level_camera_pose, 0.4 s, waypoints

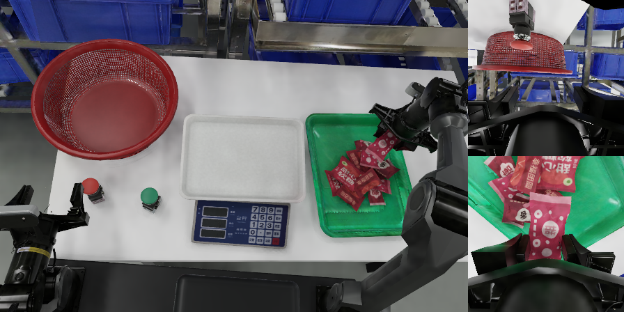R 449 718 383, 5 99 11, -81 -3 59, 39. L -301 708 221, -5 30 95, -100 5 -7, 86. Camera 857, 9 91 41, 100 -10 0
R612680346505599511419497559039 L425677305495530595400505493086

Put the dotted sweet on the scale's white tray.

R573679341500599512415494553034
